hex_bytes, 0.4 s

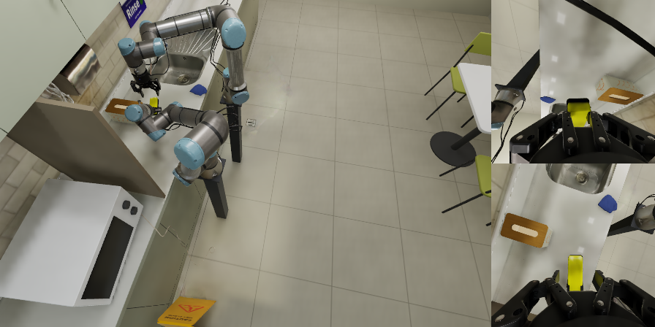R -533 985 986, 1 100 0, 99 -1 12, 79. L -530 1045 932, -8 71 70, -99 0 -12, 33. Camera 1293, 0 87 49, 100 0 0

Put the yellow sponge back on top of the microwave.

80080080080080080018783A8147C37E28067E6FFF
